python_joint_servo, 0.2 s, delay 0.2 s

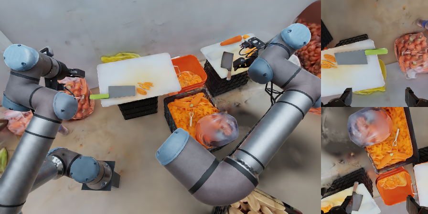R joints 47 -109 97 -94 -74 -39, 445 -433 812, 39 3 -92, 1 100 4, 88. L joints 73 -126 111 -103 -81 -15, 379 371 806, 49 1 -87, -2 100 0, 88. Camera -119 -47 1441, 48 1 -88, 3 -100 1
right.servo_j([0.823, -1.896, 1.698, -1.643, -1.285, -0.678])
right.gripper.move(0.088)
left.servo_j([1.276, -2.195, 1.943, -1.800, -1.417, -0.266])
left.gripper.move(0.088)

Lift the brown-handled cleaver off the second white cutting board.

right.servo_j([0.911, -1.426, 1.348, -1.669, -1.376, -0.620])
